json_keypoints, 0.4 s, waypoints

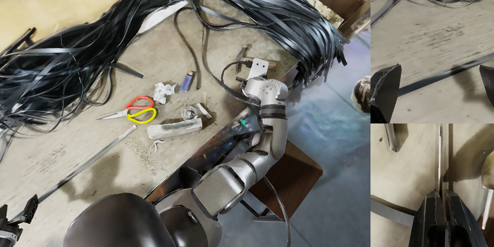R 169 -475 23, 27 -38 -89, -84 -54 -3, 5. L 290 276 116, 71 -33 -62, -36 -93 9, 80. Camera 49 -93 711, 22 -18 -96, -63 -77 0
{"right": {"points": [136.2, -429.8, 129.1, 179.4, -468.2, 23.2, 158.5, -481.6, 22.4]}, "left": {"points": [205.2, 316.4, 189.9, 272.4, 229.9, 120.0, 308.5, 322.5, 111.3]}}

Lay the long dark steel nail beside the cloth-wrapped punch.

{"right": {"points": [132.3, -430.3, 118.1, 170.5, -471.0, 11.4, 153.6, -481.8, 11.4]}, "left": {"points": [205.2, 316.4, 190.0, 272.4, 229.8, 120.1, 308.6, 322.5, 111.5]}}
